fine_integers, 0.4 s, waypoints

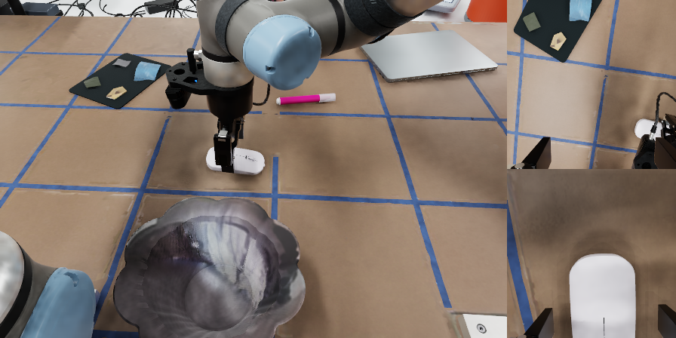R 390 81 22, 0 1 -100, 99 -10 0, 88. L 503 259 327, -3 2 -100, 14 -99 -3, 88. Camera -68 11 481, 68 5 -73, 6 -100 -1
39033,8057,2191,-23285,-21012,-36,8760,50258,25859,32661,-31086,-2231,450,8760

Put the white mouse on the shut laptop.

38943,7983,1610,-23305,-20993,16,8760,50259,25859,32662,-31086,-2231,450,8760
